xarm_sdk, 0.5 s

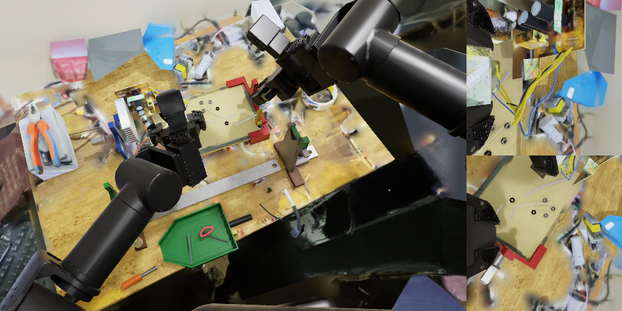R 609 -135 128, 39 31 -87, 67 -74 4, 0. L 620 82 61, 77 11 -62, 14 -99 0, 65. Camera 157 24 823, 40 -9 -91, -21 -98 0
right.set_servo_cartesian([608.7, -135.3, 128.4, 177.2, -29.5, 43.8])
right.set_gripper_position(0)
left.set_servo_cartesian([619.8, 81.7, 61.5, 179.7, -51.4, 8.1])
left.set_gripper_position(673)

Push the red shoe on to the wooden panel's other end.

right.set_servo_cartesian([608.5, -139.0, 118.0, 180.1, -25.4, 53.0])
left.set_servo_cartesian([616.7, 82.5, 55.6, 180.3, -50.5, 7.5])
left.set_gripper_position(255)
